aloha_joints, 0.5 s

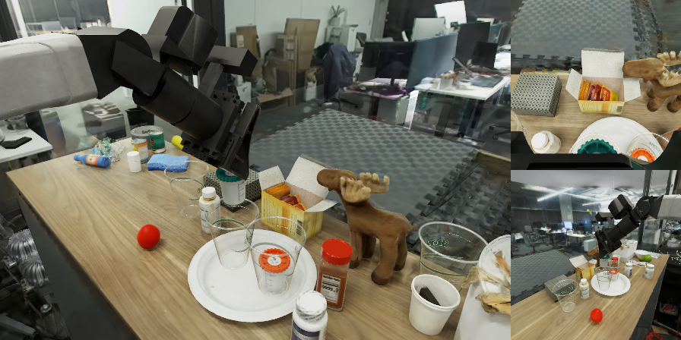R joints 2 137 143 -45 0 0, 613 19 193, 78 2 -63, 3 -100 0, 50. Camera 301 -334 426, 65 62 -45, 69 -72 0
[0.030, 2.393, 2.496, -0.782, 0.001, 0.003, 0.67]

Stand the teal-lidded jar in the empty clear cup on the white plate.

[0.037, 2.537, 2.548, -0.786, 0.000, -0.002, 0.61]
